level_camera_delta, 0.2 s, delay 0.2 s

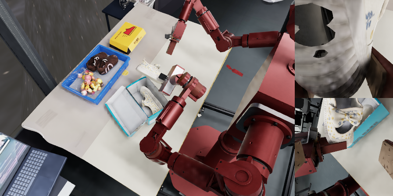R 107 796 767, -37 66 -65, 1 71 71, 74. L 89 896 656, -17 81 56, 50 -42 76, 34. Camera 1062, 0 85 53, 100 1 0

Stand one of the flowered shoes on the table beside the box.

R500500500500500500500 L578492509524500480466
